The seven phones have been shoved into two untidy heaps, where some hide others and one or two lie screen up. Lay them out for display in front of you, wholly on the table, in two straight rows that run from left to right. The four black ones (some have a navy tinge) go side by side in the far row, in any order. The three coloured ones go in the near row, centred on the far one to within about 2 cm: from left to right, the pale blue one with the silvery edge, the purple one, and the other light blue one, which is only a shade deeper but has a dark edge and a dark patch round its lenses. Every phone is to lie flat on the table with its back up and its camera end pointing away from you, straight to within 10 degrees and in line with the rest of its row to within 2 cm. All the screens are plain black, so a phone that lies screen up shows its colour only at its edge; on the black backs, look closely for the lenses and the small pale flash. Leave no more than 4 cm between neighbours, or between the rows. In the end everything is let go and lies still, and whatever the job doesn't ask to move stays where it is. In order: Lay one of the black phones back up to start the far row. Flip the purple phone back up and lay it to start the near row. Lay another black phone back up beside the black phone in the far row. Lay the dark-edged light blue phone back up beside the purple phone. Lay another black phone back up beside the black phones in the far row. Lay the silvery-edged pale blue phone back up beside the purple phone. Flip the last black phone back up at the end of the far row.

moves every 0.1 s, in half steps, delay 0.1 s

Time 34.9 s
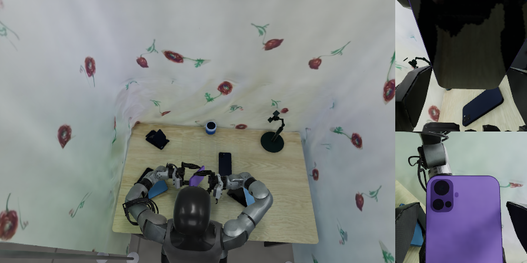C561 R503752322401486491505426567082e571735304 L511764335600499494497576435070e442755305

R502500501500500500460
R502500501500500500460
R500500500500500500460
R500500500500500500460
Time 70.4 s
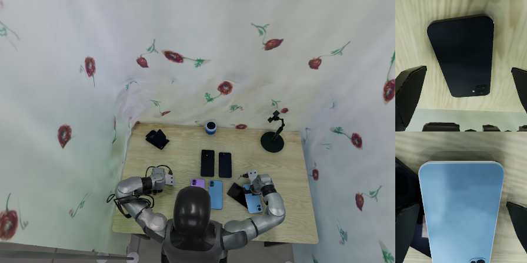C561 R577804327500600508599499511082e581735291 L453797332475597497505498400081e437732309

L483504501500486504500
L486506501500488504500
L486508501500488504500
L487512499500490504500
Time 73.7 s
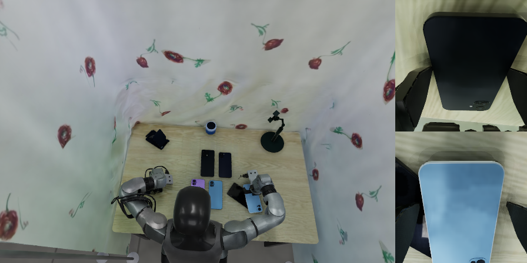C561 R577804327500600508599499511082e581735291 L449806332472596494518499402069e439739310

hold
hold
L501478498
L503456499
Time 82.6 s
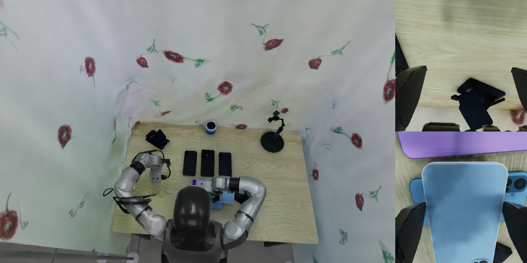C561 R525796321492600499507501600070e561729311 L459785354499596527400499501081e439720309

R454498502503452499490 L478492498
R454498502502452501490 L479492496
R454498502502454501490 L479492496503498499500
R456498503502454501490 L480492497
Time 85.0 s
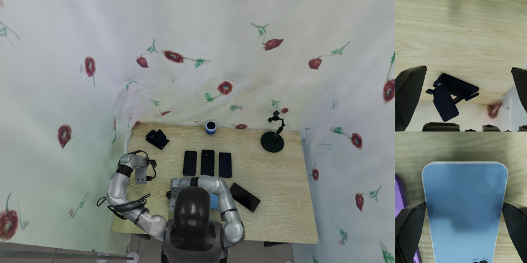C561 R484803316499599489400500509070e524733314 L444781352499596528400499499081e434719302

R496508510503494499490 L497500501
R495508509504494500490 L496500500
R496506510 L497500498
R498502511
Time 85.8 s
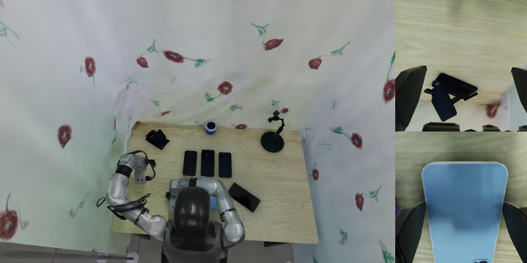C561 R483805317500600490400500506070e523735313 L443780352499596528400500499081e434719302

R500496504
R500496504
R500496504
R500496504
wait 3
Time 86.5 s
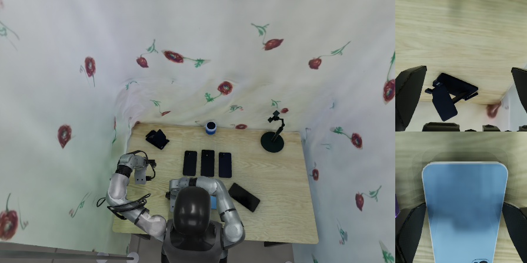C561 R483805317500600491400500506070e523735313 L443780352499596528400500499081e434719302

R499500502500500500514
R500500500500500500514
R500500500500500500511
hold
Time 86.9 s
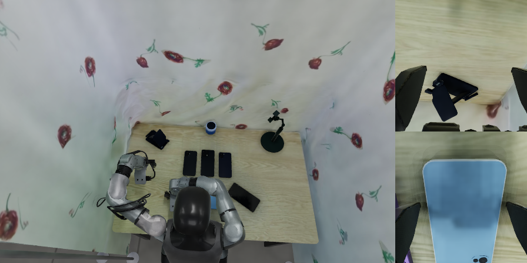C561 R483805318499600491400500506082e523735313 L443780352499596528400500499081e434719302

hold
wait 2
R501478498
R501456498
R529456499500490500500
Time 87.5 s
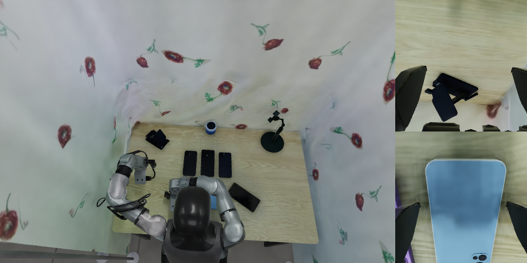C561 R484803318500600492400500505082e524733314 L443780352499596528400500499081e434719302

R557468500498480499500
R559482499498476499500
R563492497500470500500
R573496500500468500500
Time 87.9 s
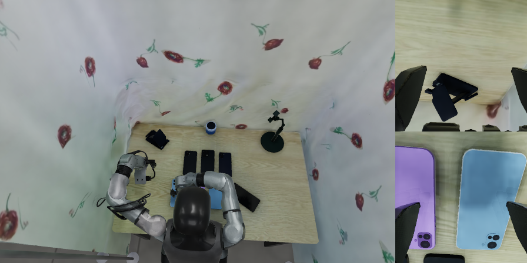C561 R493797319501600492400500494082e533726316 L443780352499596528400500499081e434719302

R573496503501470498500
R573498500501468498500e558492501
R576498502501468498500e561494496
R559498499501472498500
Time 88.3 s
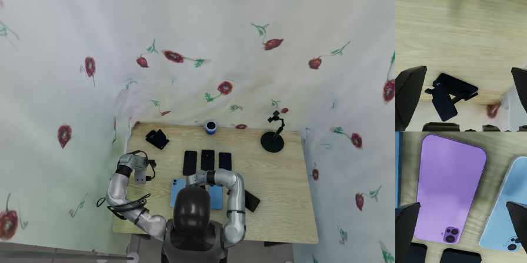C561 R506796321502600493402501480082e541723317 L443780352499596528400500499081e434719302

R558496501502470501500
R567500501502468501500
R556502501501478498500
R552504499499478497500
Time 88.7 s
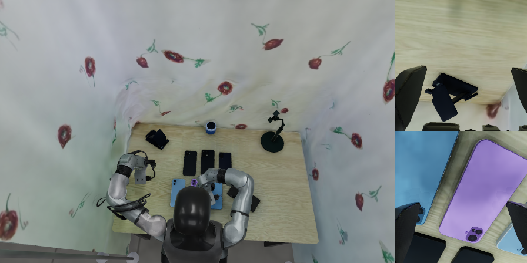C561 R518795323503600497407501463082e551721315 L443780352499596528400500499081e434719302

R558504498498476499500
R572504502499474497500
R573504500499472497500
R567506499499474497500
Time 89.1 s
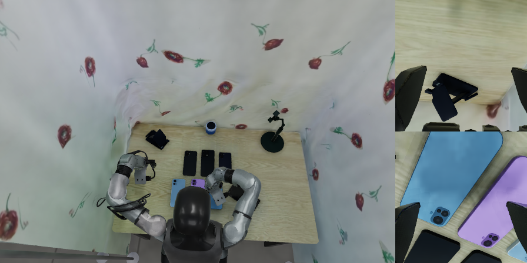C561 R526795324502600498412501453082e557720313 L443780352499596528400500499081e434719302

R564506499499474497500
R557506500498476499500e536508480
R556504501500478500500e536508480
R549502504501480498500
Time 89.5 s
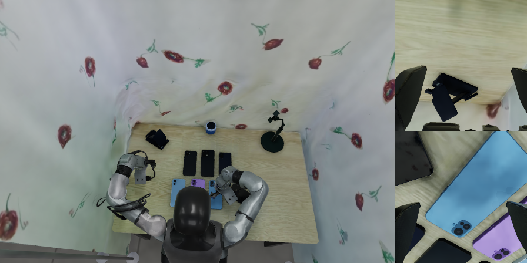C561 R538796324502600498420500440082e564720309 L443780352499596528400500499081e434719302

R543502506501480498500
R541504502500482500500
R542504500501484498500
R539504501501484498500
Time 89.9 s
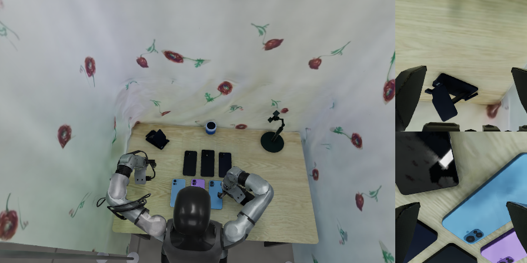C561 R545796326502600500426501432082e568720306 L443780352499596528400500499081e434719302

R537504501498486499500
R536506499498488499500
R536506499499488497500
R532508498499488497500
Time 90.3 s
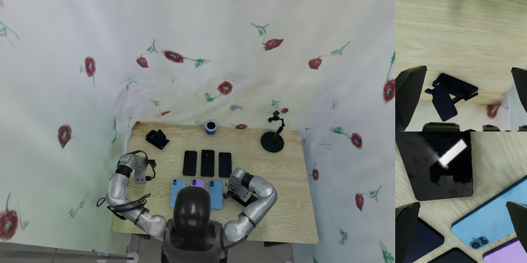C561 R550796326502600500431501427082e570719304 L443780352499596528400500499081e434719302

R529508499498490499500
R529508499498490499500
R529506499500492500500
R527506498500492500500
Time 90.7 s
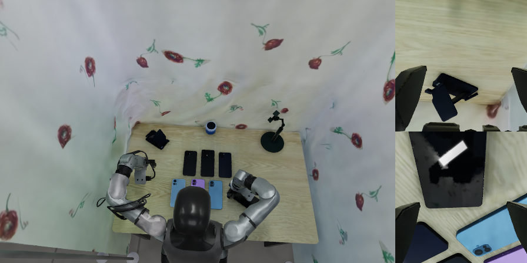C561 R555796326502600500437501423082e572719302 L443780352499596528400500499081e434719302

R523508498498492499500
R517508496498494499500
R517508496
R518510497498496499500
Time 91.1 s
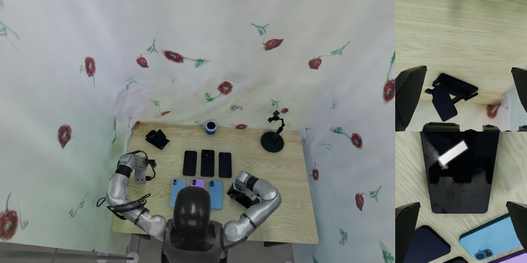C561 R557797326501600501439501420082e573719301 L443780352499596528400500499081e434719302

R514508497e495490504
R511510497e491490506
R509516494
R508516491
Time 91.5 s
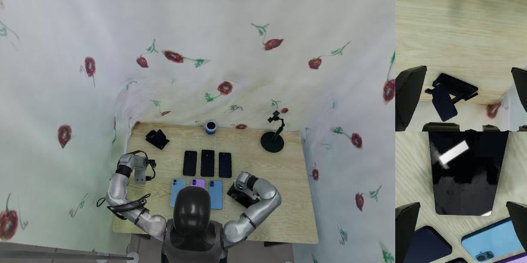C561 R558798327501600501442501419082e573718302 L443780352499596528400500499081e434719302

R506510494
R506506494
R506504494
R506504494
R506504494
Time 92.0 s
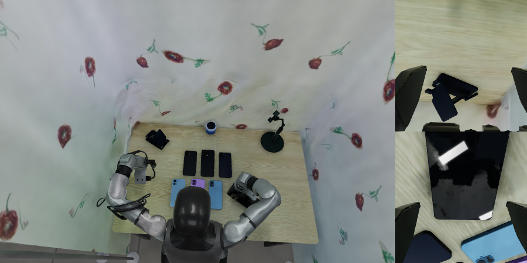C561 R559799327502600500441501419082e572718302 L443780352499596528400500499081e434719302

R505504496
hold
hold
hold
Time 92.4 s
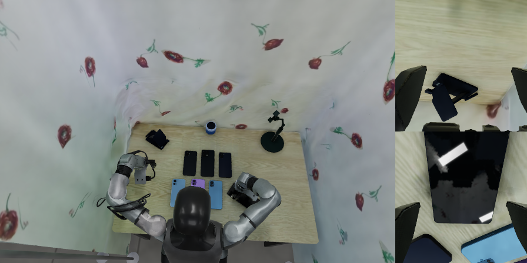C561 R559799326502600500441501419082e573718302 L443780352499596528400500499081e434719302

hold
R494502499508502495500
R489504498516504493500
R488508497513502494500
R492512498507500497500
R498514503
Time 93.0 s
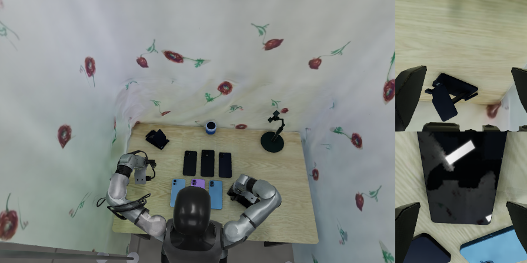C561 R558801326505600506440508421082e573719302 L443780352499596528400500499081e434719302

R498514503
R496512507
R497512505
R501508510
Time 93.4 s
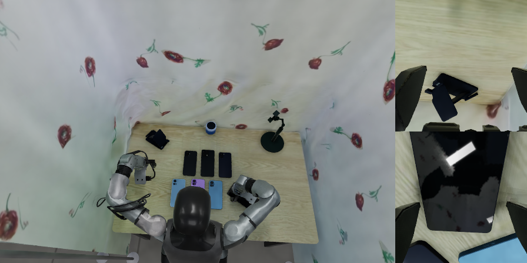C561 R558803325506600506440508421082e572721303 L443780352499596528400500499081e434719302

R506504513e490494508
R508500514e490490508
R506504506495500504500
R504508498489502507500
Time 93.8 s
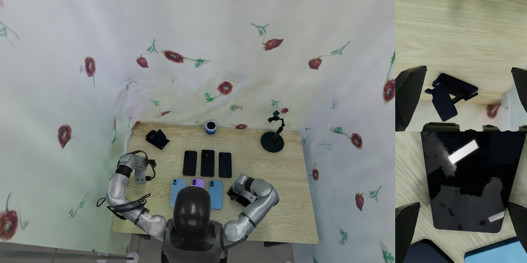C561 R559804327505600506440508421082e571721304 L443780352499596528400500499081e434719302

R500508500486500510500
R503508499486498510500
R502504501491498506500
Re492496505
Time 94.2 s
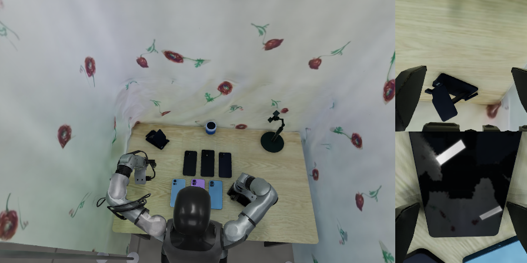C561 R558805327498600498439497421082e570721305 L443780352499596528400500499081e434719302

hold
hold
hold
hold
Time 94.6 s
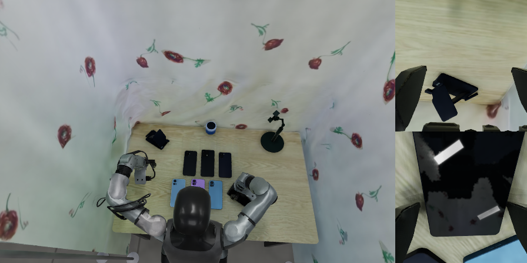C561 R558805327498600498440497420082e570721305 L443780352499596528400500499081e433719302

R501502498500500500460 L516494493501502491500
R501502498500500500460 L533488488503504483500
R499502497500500500460 L554482481505508473500
R499502497500500500460 L566476480506512464500
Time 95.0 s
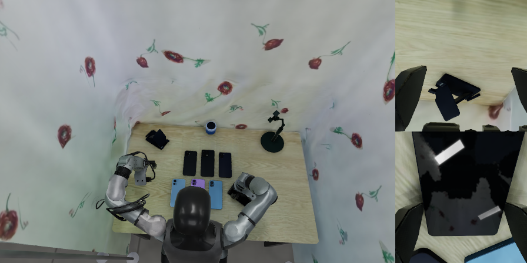C561 R559805327499600499440498420074e570720305 L447779350507595529400507500081e432719300

R499478497498500499460 L568476481505512461500
R499454497 L568476481505514461500
R486434503496502502490 L563478482506512464500
R472430504493504507490 L554480484506510468500
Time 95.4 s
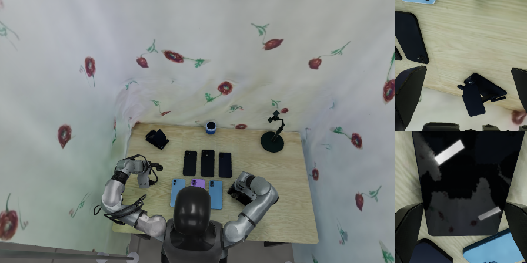C561 R558799328498600498440498420074e570717304 L457776346530590531405529507081e430719295

R466438505492504509490 L543484487502508473500
R454442509491508515490 L541486487502508473500
R442444514487510520490 L539486486502508473500
R436446519486510522490 L536486487502508473500
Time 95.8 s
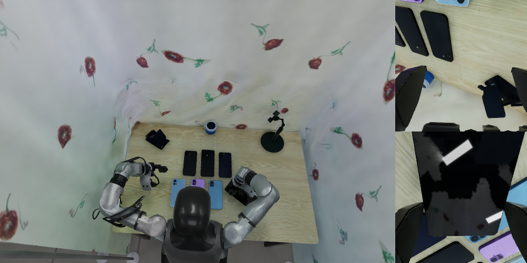C561 R551790328490599491437487423074e568712304 L464773344545584531411544512081e429720293

R433444522485512528490 L539484486503510472500
R433442522483516534490 L543484484504512467500
R453456518490512524490 L531488488502508478500
R453458518490512527490 L531488488502508478500
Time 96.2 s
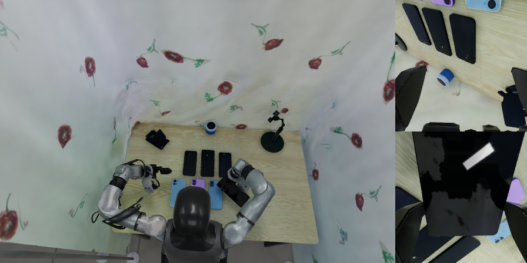C561 R541782330474595482435469430074e564711307 L470771341560575529420558517081e428720291

R446456519487514532490 L536486487502508471500
R439452523485516540490 L540484485502510466500
R441452520484516542490 L539484486502510466500
R445454520486518541490 L534486486501510468500
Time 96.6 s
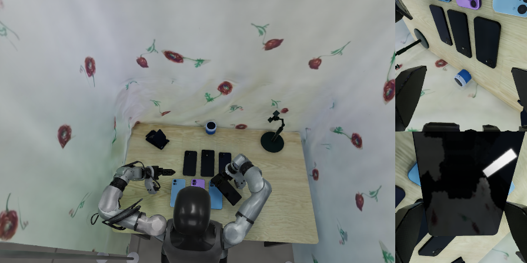C561 R533777332454585475438449440074e562712308 L476768339574562526433571521081e428721291

R445454520485518543490 L534486486500510469500
R448456520487518544490 L534488486500510469500
R449456518490516543490 L532488487502508471500
R452456517493516542490 L529488487501508472500
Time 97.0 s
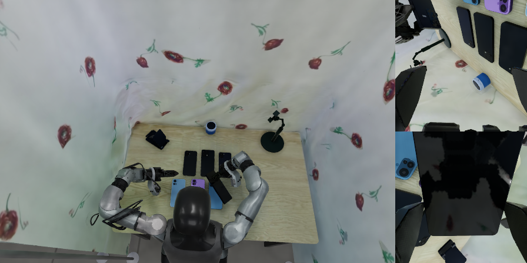C561 R526773334436572473444433451074e561715310 L481766337584549523446581524081e428722292

R452456517493514542490 L529488487500508474500
R456458518493514542490 L526490488500508474500
R458458519494514543490 L526490488500508474500
R461460518495514542490 L523490489500508477500
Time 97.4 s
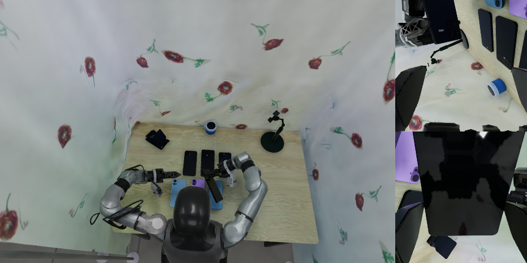C561 R519769336418552476458417463074e562720311 L486764335592533519462589527081e428723294

R462460516496514540490 L522490490499508478500
R463460515500512538490 L520490491499506478500
R464460516500512538490 L520492491499506478500
R469462516501510536490 L517492492498504480500
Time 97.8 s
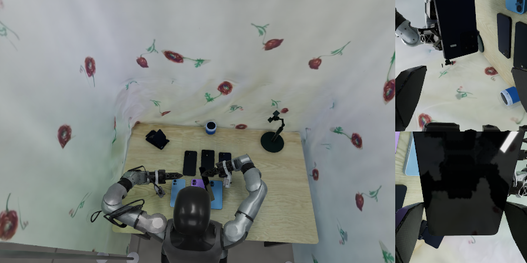C561 R514766337408534481473409470074e562724311 L489763334597521515475593528081e429725296

R472462515501510533490 L516492493498504480500
R473460514502510534490 L513492494499504483500
R474462512502510532490 L513492494499504483500
R479468511503506525490 L509494496498502487500e499514502
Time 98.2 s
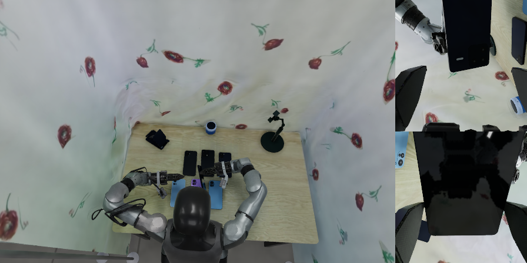C561 R510764338403518486486405473074e563727310 L492761332599511511486595528081e430726298

R483468513504506521490 L508496498497502489500e499516502
R483468513502508523490 L510490499500502488500
R484468511502506523490 L510486499504504490500
R482468510504506524490 L508490498502502489500
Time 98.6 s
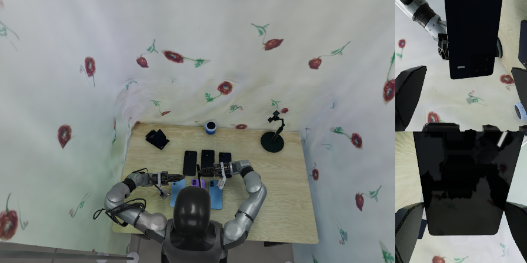C561 R508763339401510490493403475074e564730310 L494761332599506510492596527081e430729299

R484468511504506524490 L509492496500504488500
R486468510505506519490 L507496497499502490500
R490470508503502514490 L503496499
R493472507504502509490
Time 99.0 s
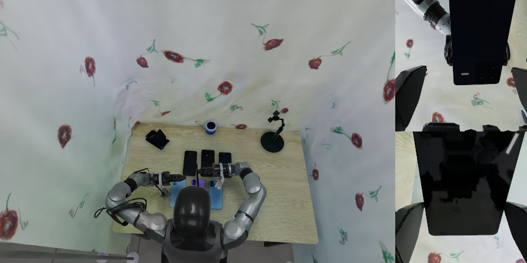C561 R506762339400503492499403475074e564732310 L495760331600501508497596527081e430729299

R496476507505502508490
R496476507505502508490
R496476507505500508490
R497482505503500507490
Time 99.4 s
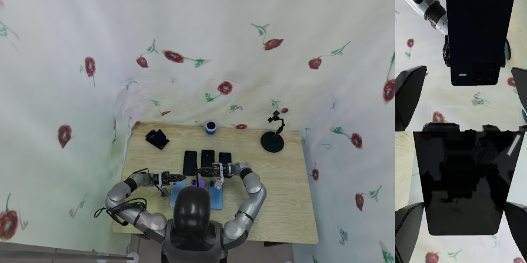C561 R506761339400501493501403474074e564731310 L495760331600501508497596528081e430729299

R498486503
R499492502
R500496500
hold
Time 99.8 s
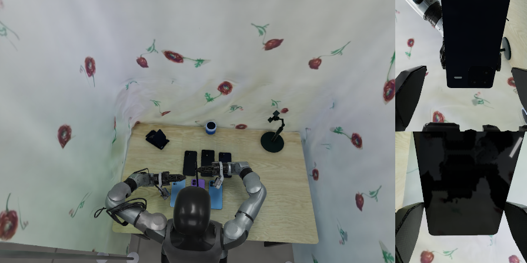C561 R506760340400499493502404473074e564731310 L495760331600500509497596527081e430729299

hold
hold
L504502498500486500500
L509504496502472501500
L514502492503462499500
